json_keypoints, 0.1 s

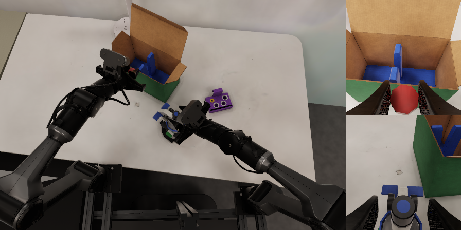R 221 15 209, 46 71 -53, 84 -54 0, 51. L 342 181 261, 78 -26 -57, -32 -95 1, 27. Camera -23 2 878, 34 4 -94, 12 -99 0
{"right": {"points": [166.2, -70.5, 272.3, 190.9, 34.4, 208.8, 250.8, -3.9, 208.6]}, "left": {"points": [248.5, 212.9, 328.9, 334.5, 158.8, 260.8, 349.5, 203.8, 260.6]}}

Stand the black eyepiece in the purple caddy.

{"right": {"points": [165.3, -65.1, 279.4, 190.8, 40.9, 218.8, 248.5, 4.8, 218.3]}, "left": {"points": [248.7, 212.9, 329.2, 338.9, 171.7, 260.9, 345.2, 190.7, 260.7]}}
